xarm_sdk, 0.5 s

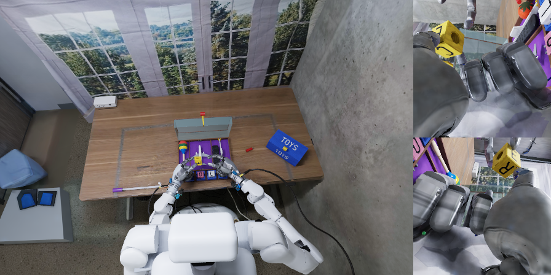R 414 -27 196, 4 99 12, -83 -3 56, 48, tips -49 -139 243, -46 -196 243, -15 -141 140, 8 -146 132, 23 -149 128. L 407 48 197, 25 -91 32, 83 4 -55, 33, tips -63 140 232, -63 182 232, -27 144 136, -6 144 133, 13 147 129. Camera -112 -8 1353, 51 0 -86, 0 -100 0
right.set_servo_cartesian([413.5, -27.2, 195.9, 78.0, 55.1, 167.9])
right.set_gripper_position(432)
right.move_thumb(-49.1, -139.0, 242.9)
right.move_index(-45.8, -196.2, 243.1)
right.move_middle(-14.6, -140.6, 139.9)
right.move_ring(8.3, -145.9, 132.0)
right.move_little(23.1, -149.1, 128.3)
left.set_servo_cartesian([406.8, 48.2, 196.8, -60.1, 50.4, -140.7])
left.set_gripper_position(305)
left.move_thumb(-62.9, 139.5, 232.0)
left.move_index(-63.1, 181.8, 232.2)
left.move_middle(-27.3, 143.9, 136.2)
left.move_ring(-5.5, 143.5, 133.5)
left.move_little(13.2, 146.7, 129.0)

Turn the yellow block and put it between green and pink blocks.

right.set_servo_cartesian([414.3, 20.3, 200.9, 77.1, 53.9, 167.6])
right.set_gripper_position(426)
right.move_thumb(-48.8, -139.6, 242.8)
right.move_index(-45.7, -196.2, 243.1)
left.set_servo_cartesian([406.9, 48.2, 197.0, -60.0, 50.5, -140.6])
left.set_gripper_position(0)
left.move_thumb(-62.9, 139.4, 232.1)
left.move_ring(-5.5, 143.6, 133.4)
left.move_little(13.2, 146.7, 128.9)
